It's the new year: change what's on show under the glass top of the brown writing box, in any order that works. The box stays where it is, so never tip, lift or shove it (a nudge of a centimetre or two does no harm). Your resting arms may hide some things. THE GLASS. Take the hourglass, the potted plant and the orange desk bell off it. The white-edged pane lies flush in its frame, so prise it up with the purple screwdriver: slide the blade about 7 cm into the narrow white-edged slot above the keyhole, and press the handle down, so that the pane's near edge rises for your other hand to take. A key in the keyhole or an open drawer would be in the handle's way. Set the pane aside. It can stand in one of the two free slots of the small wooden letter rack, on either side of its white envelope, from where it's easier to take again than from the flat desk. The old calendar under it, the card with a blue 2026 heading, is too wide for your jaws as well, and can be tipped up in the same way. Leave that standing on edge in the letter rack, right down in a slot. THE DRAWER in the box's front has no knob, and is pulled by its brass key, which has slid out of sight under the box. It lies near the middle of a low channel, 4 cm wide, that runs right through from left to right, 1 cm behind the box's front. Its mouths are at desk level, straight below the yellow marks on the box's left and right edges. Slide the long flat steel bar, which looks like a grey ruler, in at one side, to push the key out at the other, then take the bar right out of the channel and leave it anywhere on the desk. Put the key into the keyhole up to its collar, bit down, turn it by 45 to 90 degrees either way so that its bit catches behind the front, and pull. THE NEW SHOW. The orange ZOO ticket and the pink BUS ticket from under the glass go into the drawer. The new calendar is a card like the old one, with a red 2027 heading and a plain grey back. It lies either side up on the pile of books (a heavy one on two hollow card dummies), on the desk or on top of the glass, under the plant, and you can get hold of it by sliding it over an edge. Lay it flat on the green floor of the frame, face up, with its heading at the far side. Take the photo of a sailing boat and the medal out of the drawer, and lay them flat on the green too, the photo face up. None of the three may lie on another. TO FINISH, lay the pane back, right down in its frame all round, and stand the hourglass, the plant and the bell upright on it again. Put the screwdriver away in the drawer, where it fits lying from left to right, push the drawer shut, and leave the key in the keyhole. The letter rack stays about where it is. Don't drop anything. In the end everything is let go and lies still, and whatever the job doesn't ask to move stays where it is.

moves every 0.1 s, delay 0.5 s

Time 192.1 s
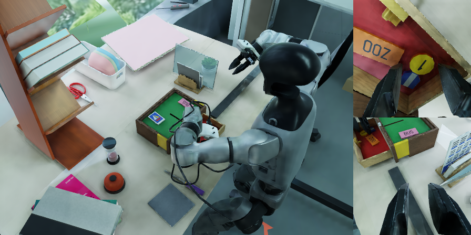C550 R559720486425558467462504593024e621684469 L516749415501600500502500400043e507686374

L499500499
hold
L499500499500500500460
L499500499500500500460
L501500499500500499471
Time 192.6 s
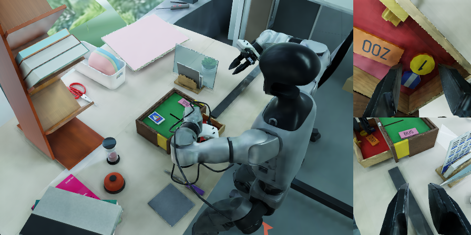C550 R559720486425558467462504593024e621684469 L516750416501600500502500400043e507686374

L501500500500500499472
L501500500500500499472
hold
hold
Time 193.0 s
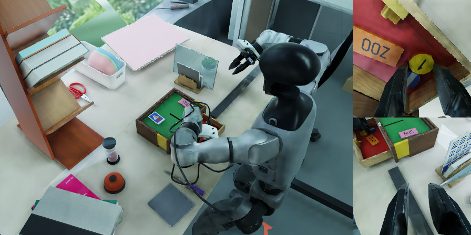C550 R559720486425558467462504593024e621684469 L515750415500600500502500400029e507686374

hold
hold
hold
hold
hold
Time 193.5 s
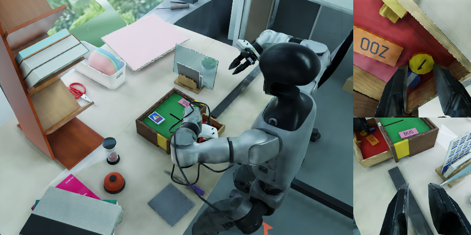C550 R559720486425558467462504593024e621684469 L515750415500600500502500400029e507685373

L500490500
L500479500
L500467501
L501461502
L499462504501494501490
L497464506501487500490
L492473511501476500490
L488480514501469500490
L485487517501464500490
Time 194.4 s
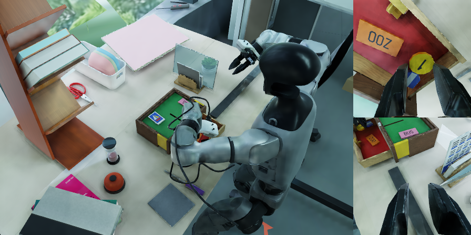C550 R559720486425558467462504593024e621684469 L515741415501600499503499400029e507681372

L482489517501462501490e502490520
L481492519501462501490e503492523
L480495519501462501490
L480500518501462501490
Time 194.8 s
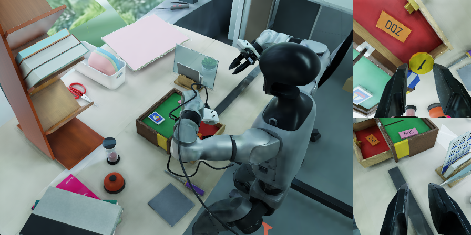C550 R559720486425558467462504593024e621684469 L514731418501600500524499403029e508677374

L478499520501461502490
L478501521501462502490
L476504519500461501490
L477507517500464501490
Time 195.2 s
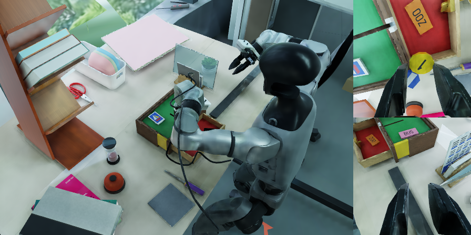C550 R559720486425558467462504593024e621684469 L510729423502600500558499418029e508675381

L477508514500467502490
L482511508501478503490
L486513502501488503490
L491513500501496503490
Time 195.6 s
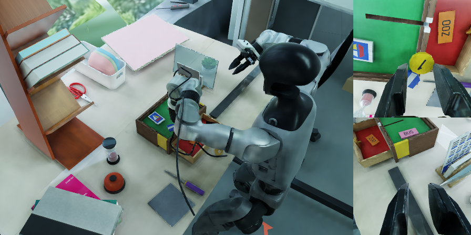C550 R559720486425558467462504593024e621684469 L505731431502600499587498450029e510678391

L494511501500499504490
L494504502500500504490
L494501502500501504490
L495501501500501503490
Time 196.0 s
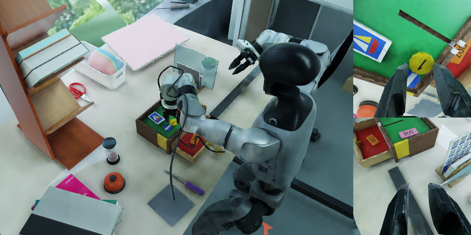C550 R559720486425558467462504593024e621684469 L501736436504600500598496481029e514682399

L495501501500501503490
L495501500500501503490
L496501500499501503490
L496501500499502503490
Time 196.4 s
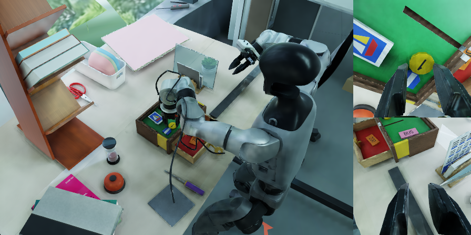C550 R559720486425558467462504593024e621684469 L500739436504600500599496485029e514685399

L495501500499502504490
R493502496503498497540 L496501500499502504514
R486504492505497494540 L496501500499502504509
R476510485508494487532 L495501499499501504507
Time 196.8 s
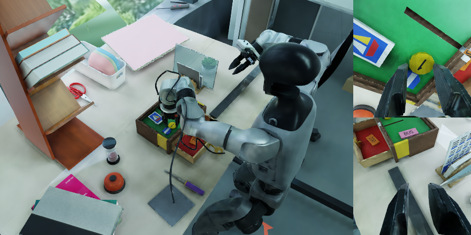C550 R559720486425558467462504593024e620684469 L500739436504600501599496485029e514685399

R471517480510493482513 L494501499499501503500
R463522476513491476505 L495490499499501503500
R460527474515491473500 L494480498499500503500
R460527476517491472500 L486473490509496503500
R463528478517492472500 L477471482519493503500
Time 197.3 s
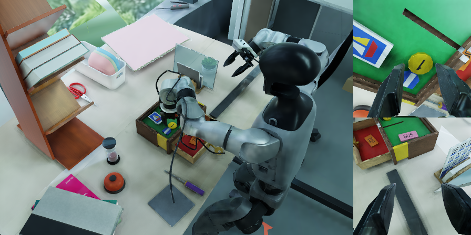C550 R555719484428561468460500591061e617684470 L500739436504600501599496484037e514685399

R468525483516494475500 L474475475528489504500
R471522488515495478500 L480477477532490504500
R475516492513496482500 L483477476534489505500
R476511493512496485500 L483475475534487506500
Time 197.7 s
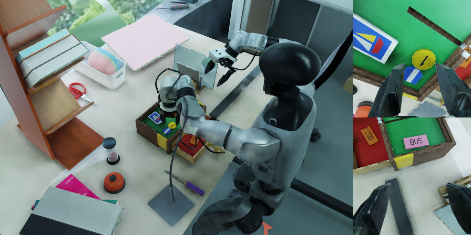C550 R536722473451582470444497583069e596687474 L498735435501600502599499484037e512684394

R482508497510497489500 L486470477535487508500
R486506500509498491500 L487465479536487509500e528513437
R492502504507499495500 L487461482535488509500e531506446
R496499503505499498500 L488460485533490508500
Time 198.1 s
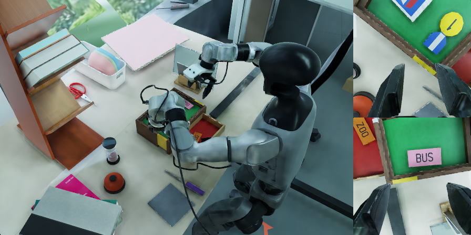C550 R524727466473594478437500577069e575686471 L489733423497596528600503501037e508687374

R499497505504499500500 L491462493529494507500
R498497502503499500500 L490466493522495506500
R498497502503499500500 L494475498514498505500
R498498502503499500500e498492498 L497484500507500503500
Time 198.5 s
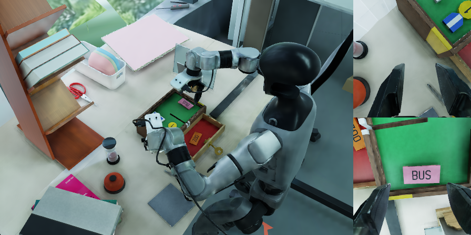C550 R518729463487598485433502575069e563684463 L485731410485581557598503522037e515696351

R499498501e499493499 L499491501
L500495501
L501495501
L501496501
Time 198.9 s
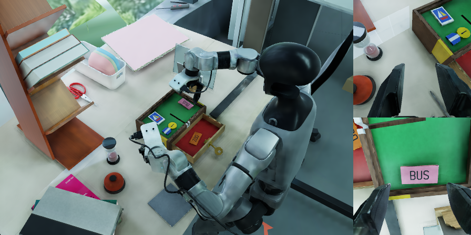C550 R517730464488598487434502575069e561684461 L481723406475561575595499532037e523699340

L501496501
L501498501
hold
hold
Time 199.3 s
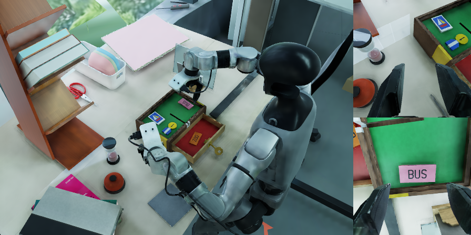C550 R517729464488599489433500574069e561682461 L481721406474558577595499533037e524699340

hold
hold
hold
R499507499500499500500
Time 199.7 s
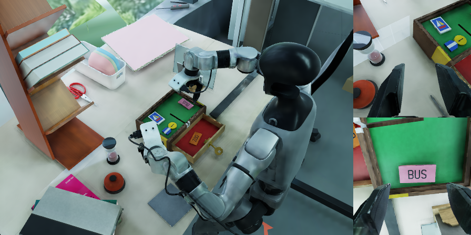C550 R517729464488599489433500574069e561682461 L481720406474557578595499532037e524699340

R498515499
R498520498
R499520500
R499512500
R500505499
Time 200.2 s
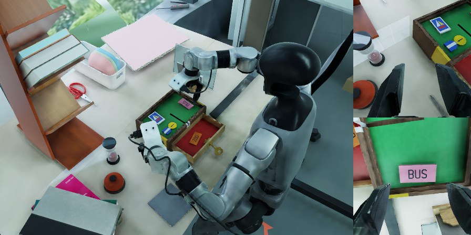C550 R517729464488599489433500574069e561683461 L481720406474557578595499532037e524699340

hold
hold
hold
hold
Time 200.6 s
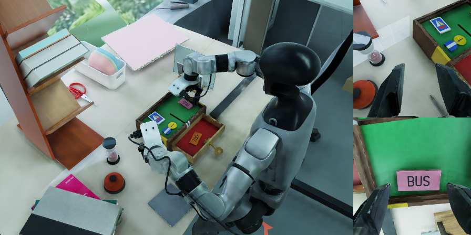C550 R517735464489599489433501574069e560685460 L481720406474557578595499532037e524699340

hold
hold
hold
hold
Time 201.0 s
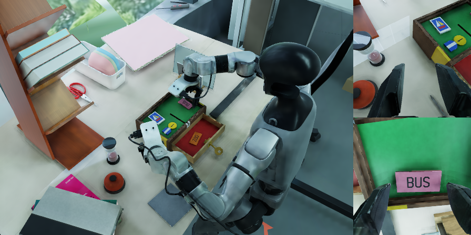C550 R517735464488599489433500574069e560686460 L481720406474557578595499532037e524699340

R500500501500499500460
R500501501500499500460
R500500501500499500460
R500500500500500500460
R500500500500500500460
R500500500500500500460
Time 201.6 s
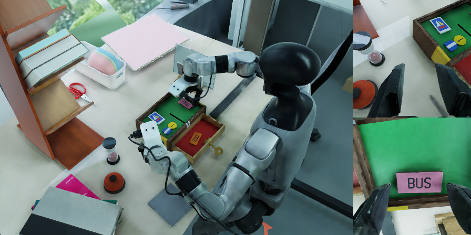C550 R517736464488599489433501574063e561686460 L481720406474557578595499532037e524699340

hold
hold
hold
hold
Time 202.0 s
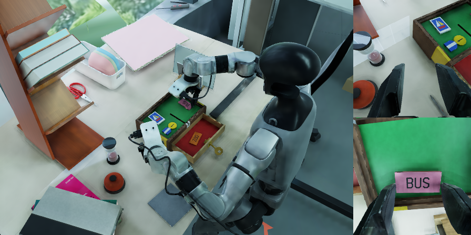C550 R517736464488599488432500573055e561686460 L481720406474557578595499532037e524699340

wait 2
R500490500
R500480500
R513474491501492500490
R525474479501483500490
R539481463500474500490
R543487448499468500490
R539499446499467501490
R533511449499469500490
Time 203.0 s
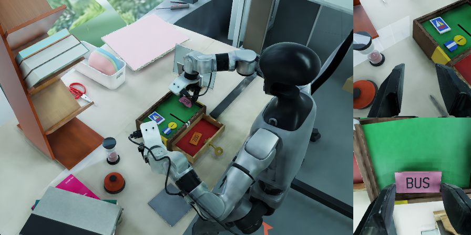C550 R517732464488599488432500573055e562684461 L481720406474557578595499532037e524699340

R519523465499475500490
R509529478499480500490
R502532490499488500490
R499529496500494500490
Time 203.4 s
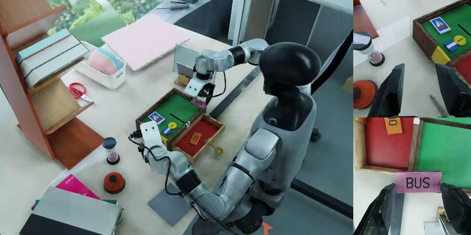C550 R529726455492599487414499551055e570680468 L481720406474557578595499532037e524699340

R498524500
R498522499
R499518499
R499516499
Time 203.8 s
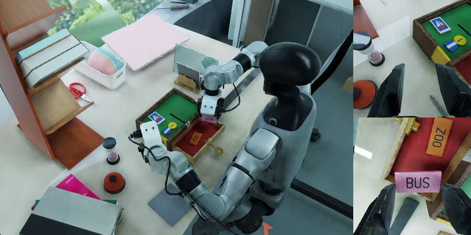C550 R536735443497599484402501522055e571684469 L481720406474557578595499532037e524699340

R499509500
R499505499
R501502500
R501502500
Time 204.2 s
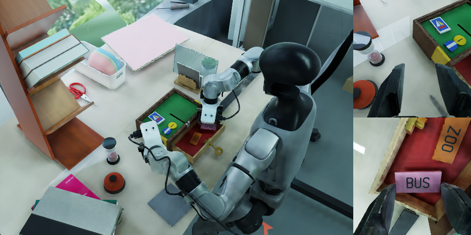C550 R535743444498599484402501521055e571689468 L481720406474557578595499532037e524699340

R501502500
hold
hold
hold
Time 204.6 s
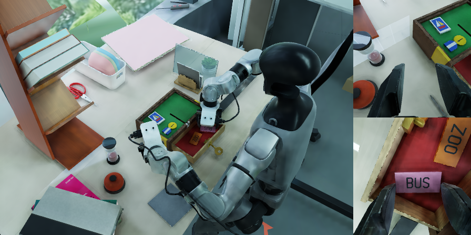C550 R535745443497599484402500520055e570690468 L481720406474557578595499532037e524699340

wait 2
R501501499500500500514 L507505497497505505496
R501501500500500500509 L515510493495510510500
R501501500500500500507 L524513490493517518500
R500500502 L529512490493522522500
R500493502 L531510491493526524500
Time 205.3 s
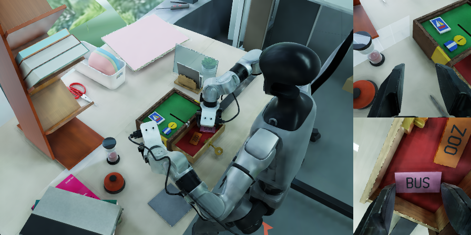C550 R535745443497599484402500520055e570690468 L481720406474557578595499532037e525699339

R501486502 L531510491493527523500
R500476503 L530509492493528522500
R499469501 L530510491492529520500
R497468498 L529511490491530518500
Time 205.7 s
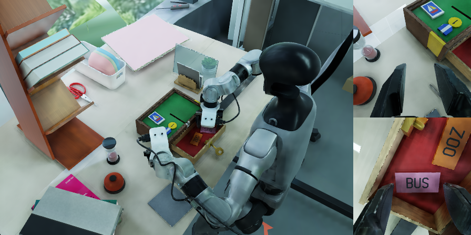C550 R535745443497599483402500519061e571690468 L489726402479561576598514516034e530699335

R499469496 L528512489490531516500
R499474495 L525513488489530513500
R498478495 L525514488488530512500
R498486495 L523516487486530509500
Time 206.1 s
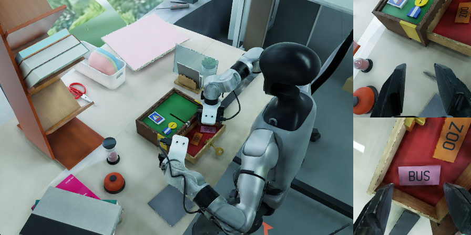C550 R536741444498599485402501521062e571688468 L499730398488563576593535486034e537699330

R499491496 L521515487486531508500
R499494497 L517514488485531506500
R498494497 L516514487485530504500
R498494497 L514515487484530502500
